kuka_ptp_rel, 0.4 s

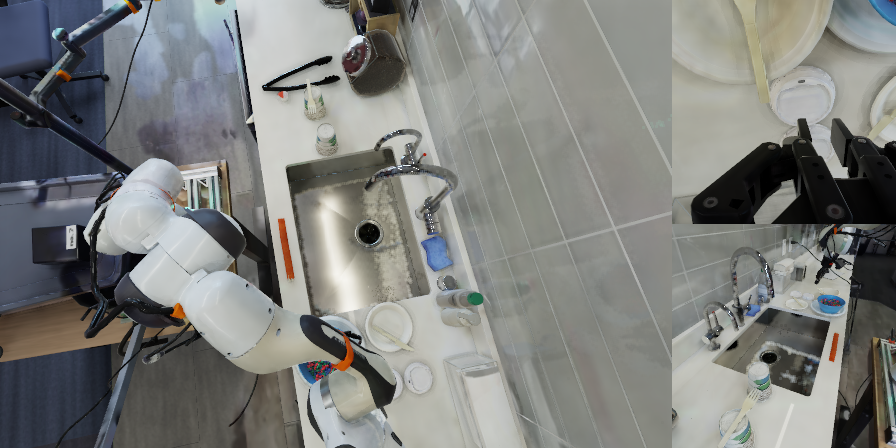R joints -43 42 -10 -86 29 135 -62, 511 -564 300, 29 0 -96, 13 99 4, 24. Camera 433 -297 1244, 4 24 -97, 99 -16 0

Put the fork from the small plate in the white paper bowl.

PTP_REL {A1 8.08, A2 0.94, A3 -3.78, A4 0.54, A5 -4.07, A6 -1.74, A7 16.42}
GRIP(23.7)
